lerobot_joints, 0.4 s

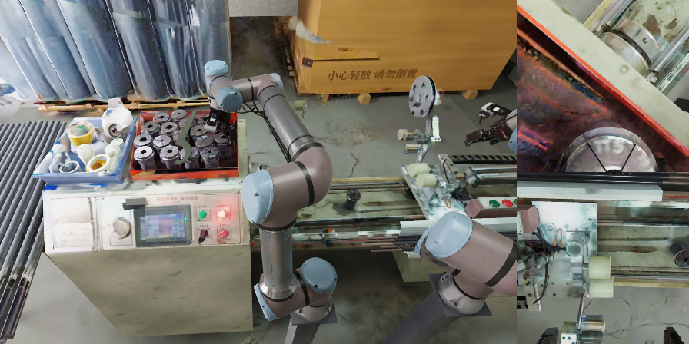R joints 45 -126 110 -94 -71 -41, 374 -341 582, 48 -1 -88, -1 100 -1, 87. L joints 109 -78 72 -84 -91 -110, 502 591 520, 0 0 -100, -77 -64 0, 76. Camera -427 496 1288, 70 -3 -71, -4 -100 0
{"right_j1.pos": 45.1, "right_j2.pos": -126.0, "right_j3.pos": 109.6, "right_j4.pos": -94.3, "right_j5.pos": -70.9, "right_j6.pos": -41.4, "right_grip.pos": 99, "left_j1.pos": 108.9, "left_j2.pos": -78.2, "left_j3.pos": 71.8, "left_j4.pos": -83.6, "left_j5.pos": -90.5, "left_j6.pos": -110.3, "left_grip.pos": 86}

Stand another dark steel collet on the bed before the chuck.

{"right_j1.pos": 45.1, "right_j2.pos": -126.0, "right_j3.pos": 109.6, "right_j4.pos": -94.3, "right_j5.pos": -70.9, "right_j6.pos": -41.4, "right_grip.pos": 99, "left_j1.pos": 108.9, "left_j2.pos": -77.6, "left_j3.pos": 66.9, "left_j4.pos": -79.1, "left_j5.pos": -90.5, "left_j6.pos": -110.3, "left_grip.pos": 41}
